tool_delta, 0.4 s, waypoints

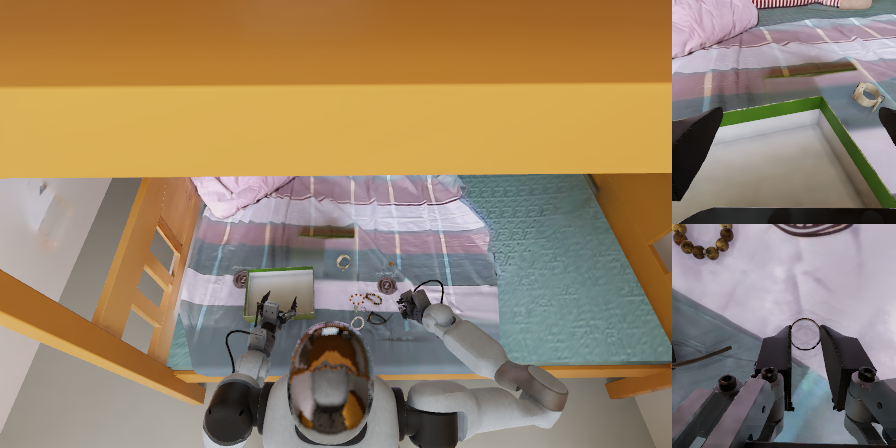R 268 1412 533, -23 86 45, 89 0 46, 20. L -191 1228 514, 22 28 93, 97 -1 -22, 98. Camera 1428, 0 83 55, 100 0 0

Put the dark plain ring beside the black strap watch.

R496497504500500500512
